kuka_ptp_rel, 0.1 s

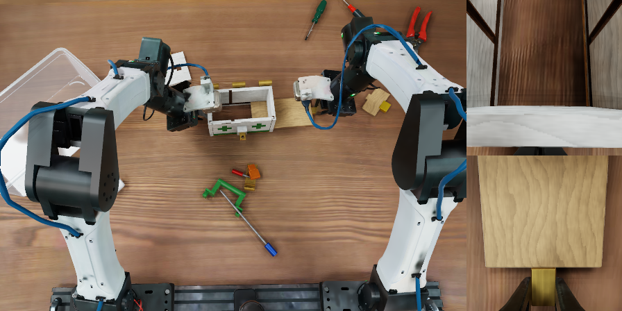R joints 3 130 96 -56 -16 -91, 423 -186 19, -1 28 -96, 100 6 0, 16. L joints -10 126 82 -39 34 76, 404 93 20, 4 -57 -82, -100 -6 0, 0. Camera 62 27 786, 31 0 -95, -2 -100 0

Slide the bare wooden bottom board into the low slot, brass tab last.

R: PTP_REL {A1 0.34, A2 -0.15, A3 -0.11, A4 0.77, A5 0.04, A6 0.25}
R: GRIP(14.0)
L: PTP_REL {A1 0.05, A2 0.00, A3 0.00, A4 0.00, A5 0.00, A6 0.00}
